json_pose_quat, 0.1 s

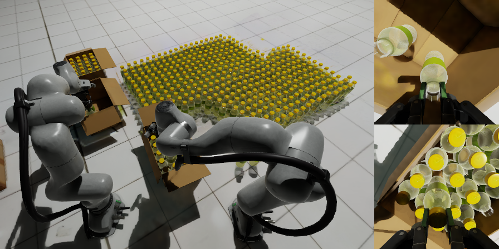R 228 34 242, -2 1 -100, 94 -34 -3, 30. L 558 614 189, -3 2 -100, -33 -94 -1, 25. Camera -236 -65 1104, 59 1 -80, 2 -100 0
{"right": {"position": [0.228, 0.034, 0.242], "rotation": [0.012, -0.818, -0.575, 0.006], "gripper": 0.030}, "left": {"position": [0.558, 0.614, 0.189], "rotation": [0.007, -0.985, 0.170, 0.014], "gripper": 0.025}}

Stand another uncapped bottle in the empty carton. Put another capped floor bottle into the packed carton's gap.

{"right": {"position": [0.226, 0.032, 0.209], "rotation": [0.002, -0.818, -0.576, 0.002], "gripper": 0.000}, "left": {"position": [0.557, 0.608, 0.176], "rotation": [0.001, -0.985, 0.174, -0.001], "gripper": 0.000}}
